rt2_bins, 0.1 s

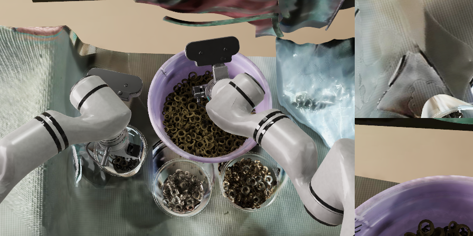R 495 -76 58, 41 6 -91, 14 -99 0, 15. L 345 120 82, -1 0 -100, -26 -97 0, 23. Camera 113 12 1063, 30 -1 -95, -4 -100 0

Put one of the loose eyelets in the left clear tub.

0 125 130 137 128 129 129 217 129 128 140 128 128 128 167
